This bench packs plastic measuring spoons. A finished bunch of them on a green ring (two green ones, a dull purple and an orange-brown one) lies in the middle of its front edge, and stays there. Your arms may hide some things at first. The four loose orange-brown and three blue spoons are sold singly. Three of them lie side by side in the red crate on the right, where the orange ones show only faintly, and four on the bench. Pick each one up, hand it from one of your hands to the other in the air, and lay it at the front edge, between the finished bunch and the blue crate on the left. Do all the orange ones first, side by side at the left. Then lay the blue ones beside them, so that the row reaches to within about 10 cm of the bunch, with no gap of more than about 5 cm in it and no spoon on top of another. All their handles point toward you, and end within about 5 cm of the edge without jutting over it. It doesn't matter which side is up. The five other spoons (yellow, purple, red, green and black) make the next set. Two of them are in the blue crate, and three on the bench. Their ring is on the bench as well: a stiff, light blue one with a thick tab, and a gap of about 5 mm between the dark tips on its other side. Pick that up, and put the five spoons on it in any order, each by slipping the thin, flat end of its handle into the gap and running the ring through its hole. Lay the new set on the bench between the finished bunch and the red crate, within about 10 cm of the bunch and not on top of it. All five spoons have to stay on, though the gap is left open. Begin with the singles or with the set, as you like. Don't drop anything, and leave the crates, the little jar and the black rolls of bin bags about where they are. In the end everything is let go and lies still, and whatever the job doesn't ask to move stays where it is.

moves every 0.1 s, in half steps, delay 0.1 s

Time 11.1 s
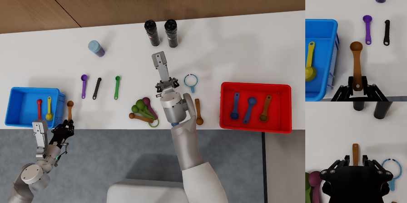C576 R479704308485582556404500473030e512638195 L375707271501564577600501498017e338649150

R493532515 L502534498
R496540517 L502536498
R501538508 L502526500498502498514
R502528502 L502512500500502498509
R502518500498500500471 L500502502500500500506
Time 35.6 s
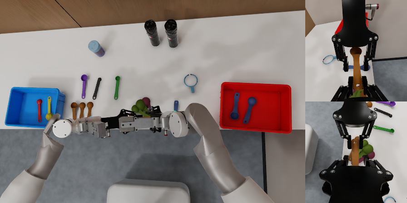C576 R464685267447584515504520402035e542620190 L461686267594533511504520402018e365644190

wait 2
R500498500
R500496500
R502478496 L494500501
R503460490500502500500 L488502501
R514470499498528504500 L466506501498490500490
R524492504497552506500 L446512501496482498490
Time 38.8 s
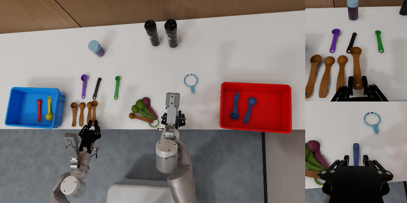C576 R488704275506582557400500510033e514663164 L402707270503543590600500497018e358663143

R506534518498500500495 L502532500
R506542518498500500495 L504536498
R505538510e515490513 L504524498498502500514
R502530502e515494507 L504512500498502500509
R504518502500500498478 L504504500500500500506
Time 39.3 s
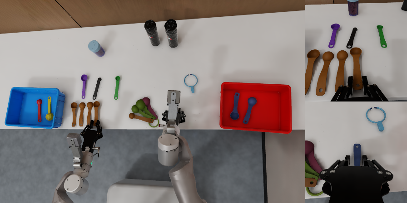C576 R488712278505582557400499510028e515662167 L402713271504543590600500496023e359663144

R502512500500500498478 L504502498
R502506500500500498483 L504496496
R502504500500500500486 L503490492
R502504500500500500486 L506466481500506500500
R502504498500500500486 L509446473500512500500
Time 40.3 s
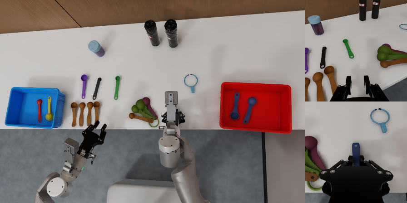C576 R486710277499582557400500498015e521659167 L418698266543537582588502453026e346655147

R471450493509436493490 L569464505511568507500
R475458488509432489490 L567462509513568507500
R473458489509430489490 L567460511513566507500
R475460490509432491490 L566462514513564505500
R473460491509432491490 L567462511513562505500
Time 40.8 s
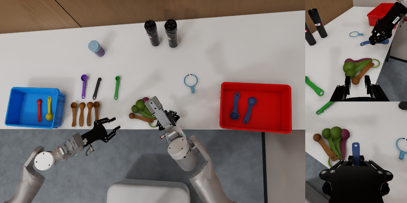C576 R476700273468579553419507441015e542643173 L437689265583534544542512410029e344648167

R475464490507432491490 L556468513509550505500
R473462493507434491490 L547470511506540503500
R473462495509434491490 L531482507506528501500
R471462493509434493490 L521488506504518502500
R473468495507444493490 L508498501500508502500
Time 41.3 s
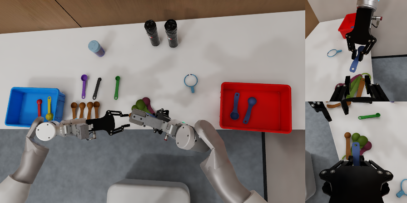C576 R467691269446579529471515405015e547626183 L449682267593534512505519402029e356643186

R478472498506452495490
R482480498504468498490 L500504498
R490486503504482498490 L500504498
R494494499502490498490 L500504498
R498496502
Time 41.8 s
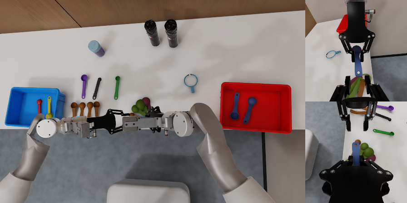C576 R463687267441580514503519402015e542621190 L450682267593535510503520402029e358642188

hold
hold
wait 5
L510504499
L520508500500496500500
L534512503
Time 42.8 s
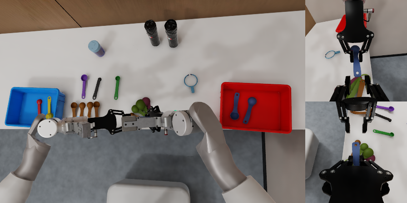C576 R463686268442580514504520402015e542620191 L451683267593535510504519402029e359642188

L542520498500496500500
L540518500
L532516501
L518510502498498500470
L508504503500498500470
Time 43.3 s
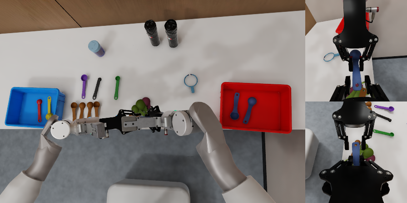C576 R463686267442580513504520402015e542620191 L460686267593534512506519402023e363644189

L502502502500498500483
L500502500500500500483
L500502500500500500483
hold
hold
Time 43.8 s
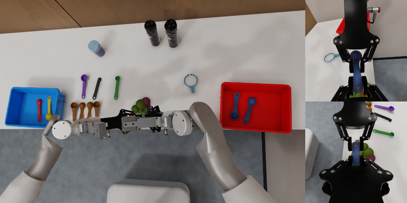C576 R463686267442580513504520402015e542620191 L460686268593534513506519402017e364644189

hold
hold
hold
R498500500500500500522
R498500500500500500522
R500500498500500500518
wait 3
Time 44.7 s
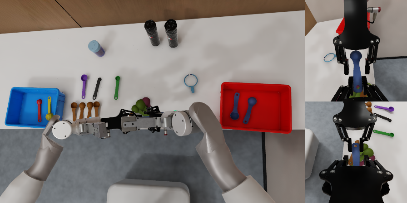C576 R462686267442580514504520402036e543620190 L460686268593534513506519402017e364644189

hold
R502496500
R502494498
R509470493500502500500 L496500500
R517448490498506502500 L492500501
R552454499498530502500 L470502499500492500490
R583476502496552502500 L452506499498484498490
R606498499492564505500 L436518502496462496490
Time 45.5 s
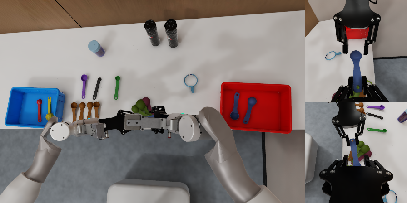C576 R470678267443579522487518402036e549618185 L457687268593534516510519402017e361645186

R612508499492568505500 L432526503493446495490
R614512499492570505500 L429536491491440495490
R612512497490570505500 L429538493491436493490
R614512497490570505500 L433536491491436493490
R612512497490570505500 L433538491489436493490
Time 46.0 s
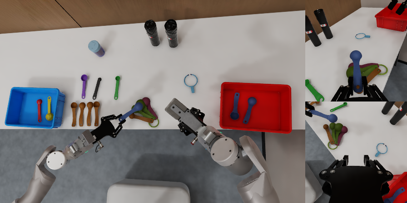C576 R502678269466580550425509435036e561621166 L437694271569532565565512425017e349653163

R612514497490570505500e504536455 L433534491491436491490
R612512499492570505500e497538466 L437534492491436491490
R608524497492570505500 L441534494491438491490
R606534499490570505500 L443530496491440491490
R588564499493558507500 L453524497493450493490
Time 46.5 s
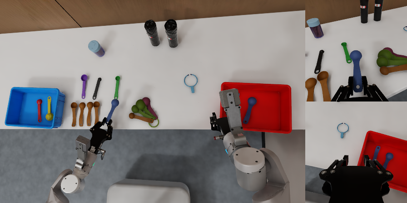C576 R530681269496582557401503489036e562628157 L419702271528535590595504469017e355661148

R570586501494546505500 L466518497495462494490
R546594493492530503493 L476512500498474496490
R524582498496518502493e486520503 L484506502498482496490
R512560497498510502495 L490502501500492498490
R506540495498506500500
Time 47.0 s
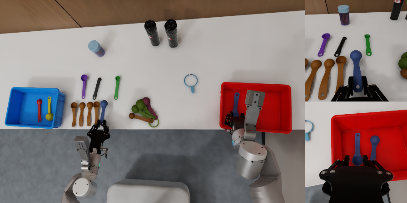C576 R544699270511584553402500521030e557636157 L412706270504537593600500496017e364665144

R502518498
R500510496
R500506498
R500504498
R500504498
R500504498
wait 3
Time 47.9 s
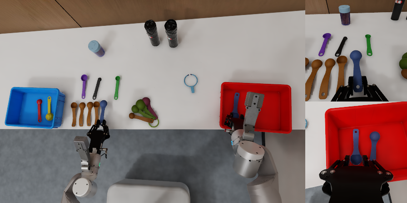C576 R545703270512585552403500523030e556637158 L412706271504537593600500496017e365665143

hold
R501504512 L500510500
R504508524 L500522500
R509512547 L504532500
R512516563 L508532501
R510522555 L506520501498500500514
R508526543 L506510499498500500509
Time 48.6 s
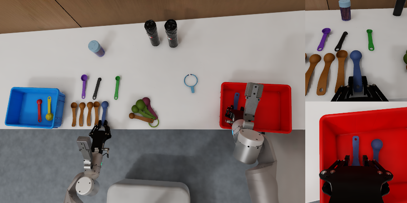C576 R547708279512585552403501522030e552639165 L411712270503537593600500496018e366665144

R504526524 L506502501500500498507
R501522510 L506500501
R500514504500498500476 L506492497
R500506502500498500476 L506488495
R502504500498500500482 L505468485500504500500
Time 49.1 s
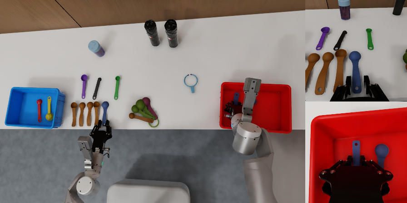C576 R547713283512584552402500522017e548639170 L412712270504537593600499496026e365665144

R502502500498500500486 L506448475500508502500
R500502498498500500486 L528442483504532504500
R500502498500500500486 L549448491506556503500
R500492498 L552456499509564507500
R498482498 L555458505511566507500
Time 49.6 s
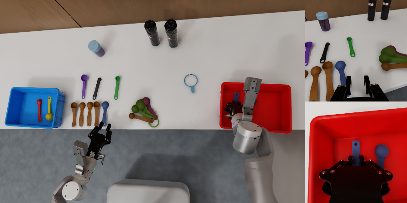C576 R548713283512585552402500522015e549639170 L420701266531535589594502467026e354660144

R494448499500494500490 L557460506511568507500
R488420501502492500490 L553460509511566507500
R464398504506476497490 L554460513511566507505
R436394498508460495490 L556460513513566507505
R413416491507444493490 L552458515513564507505
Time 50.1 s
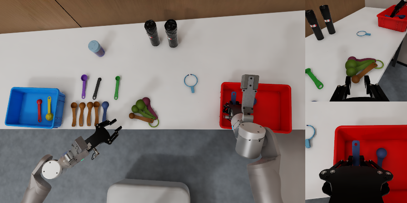C576 R541698281505585553400501509015e553635168 L436692265577531555555510417029e345651162

R394440486507434493490 L556458515511562507500
R390458481505432493490 L548462517511552505500
R390462483507430493490 L542466516508542503500
R390462483507430493490 L529478511504528502500
R390462483507432493490 L521482510504516502500
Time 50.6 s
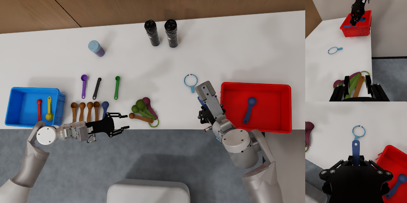C576 R513687276477583551414507449015e558624169 L448684266593532515509518402032e354644184

R388460485507432493490 L513492505502508502500
R384462485507430493490 L508496501
R386464487507430493490 L504500500
R388466485507432493490
R396482488508438495490 L504500500
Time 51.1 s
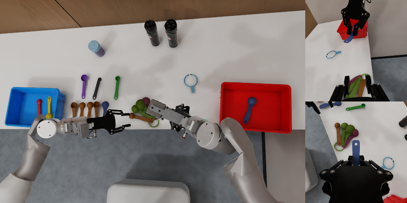C576 R483680270454583532463515408015e554617180 L449683267594533511504520402032e358643188

R406498489506444495490 L506498497
R431520491504460496490
R449532497504472498490
R474532497502482498490
R483524496500490498490
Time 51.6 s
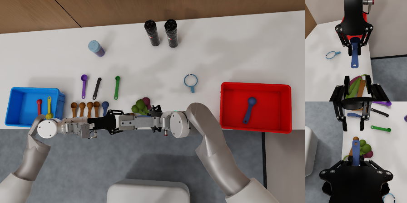C576 R464684267447584515503519402015e543616191 L450683267594533510504520402032e358643188

R494510499
Re498510498
Re500510496
R496496500
hold
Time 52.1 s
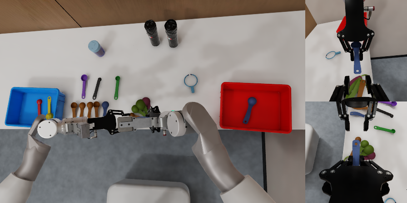C576 R463686267448584514505519402015e542617192 L450683267594533510504520402032e359643188

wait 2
L508504501
L518508502498500498500
L534512503
L545514504
L542512502498502500495
